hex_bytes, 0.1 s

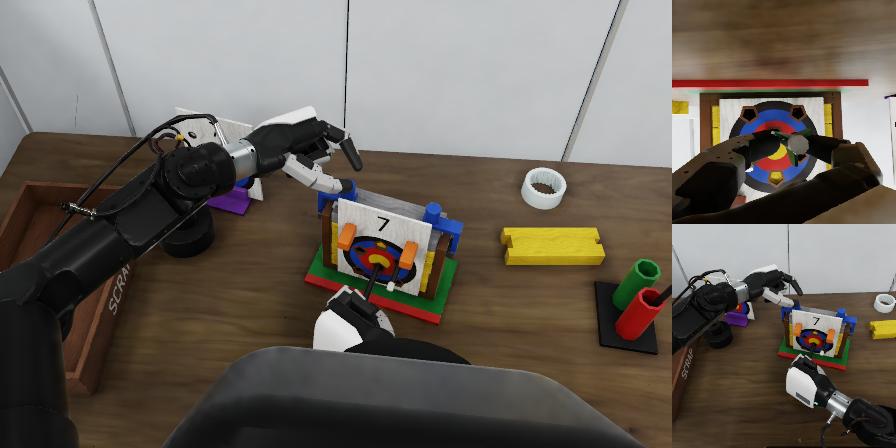R 36 755 436, 18 40 90, -98 -3 22, 7, tips -5 130 177, -4 155 174, -14 122 115, -33 124 111, -52 128 109. L 21 618 559, 86 40 -33, 37 -2 93, 23, tips 9 122 179, 7 164 175, 17 123 114, 36 124 110, 55 128 108. Camera 815, 0 79 61, 100 0 0

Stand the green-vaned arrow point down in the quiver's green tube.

83A80B783800800800FFF8008008008008008008008008008008008008008008007D87C08258428B0891B1080080080080180C804800800800800800800800800800
